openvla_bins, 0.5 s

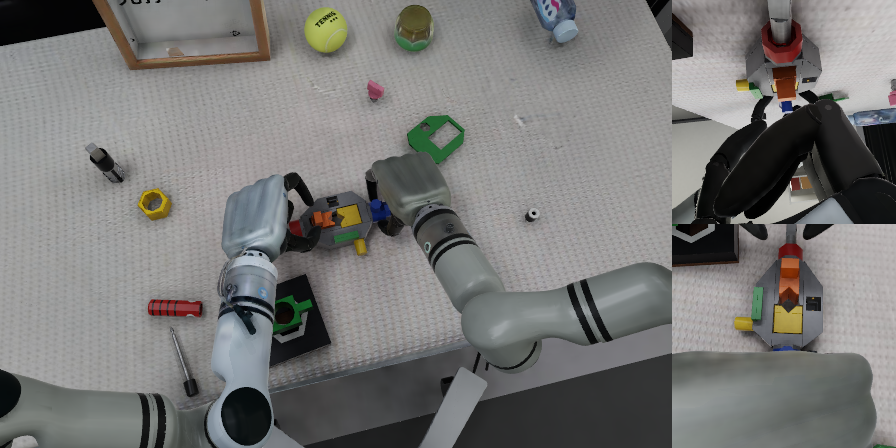R 62 -16 805, -48 42 77, -29 -91 31, 28, tips -16 97 109, -33 122 134, -29 87 77, -41 86 60, -60 81 54. L -31 -11 737, 79 -5 62, -22 -95 21, 29, tips 17 94 112, 42 117 138, 36 84 80, 49 85 63, 64 81 53. Camera 770, 0 -32 -95

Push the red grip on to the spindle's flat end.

128 128 128 128 128 128 0 128 128 128 128 128 128 128 128 128 128 128 128 128 128 128 79 150 109 120 122 147 91 128 128 128 128 128 128 128 128 128 128 128 128 128 128 128
